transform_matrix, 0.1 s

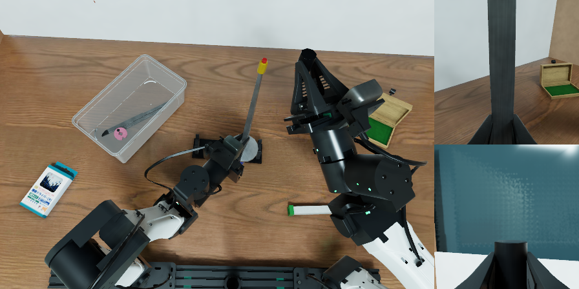R 284 -72 537, 80 38 46, 47 -88 -9, 22. L 308 -5 219, 79 -62 1, -62 -79 0, 14. Camera -23 57 933, 41 0 -91, 4 -100 2
right matrix: -0.369 0.466 0.804 0.284 -0.284 -0.880 0.380 -0.072 0.885 -0.088 0.457 0.537; gripper: 0.022
left matrix: -0.004 -0.618 0.786 0.308 0.006 -0.786 -0.618 -0.005 1.000 0.002 0.007 0.219; gripper: 0.014

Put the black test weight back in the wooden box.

right matrix: -0.270 0.398 0.877 0.299 -0.264 -0.906 0.330 -0.098 0.926 -0.142 0.350 0.497; gripper: 0.009
left gripper: 0.000
